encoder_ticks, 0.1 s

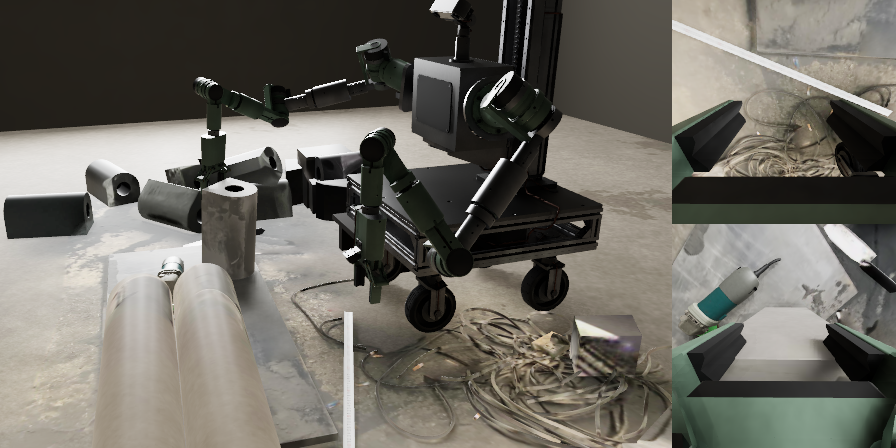R joints 156 -56 -114 -61 48 114 66, 603 -442 304, 7 -7 -100, -73 -68 0, 75. L joints 49 81 -88 -108 -32 141 -37, 419 448 303, 3 -1 -100, 0 -100 1, 75. Camera 938 1676 956, -32 -88 -34, -94 34 0
3829,1415,751,1353,2590,3346,2797,75,2607,2968,1050,818,1689,3656,1631,75

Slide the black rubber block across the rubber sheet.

3823,1397,786,1363,2558,3350,2743,75,2607,2968,1050,818,1689,3656,1631,75
